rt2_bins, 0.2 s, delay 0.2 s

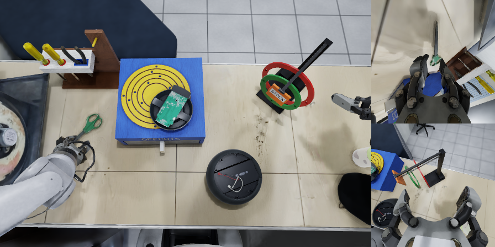R 457 -348 296, 79 22 -58, 27 -96 0, 121. L 375 390 46, 53 19 -83, 56 65 51, 24. Camera 240 37 753, 28 0 -96, 1 -100 0

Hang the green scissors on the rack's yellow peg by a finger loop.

0 128 128 128 128 128 128 0 134 125 132 136 140 102 154
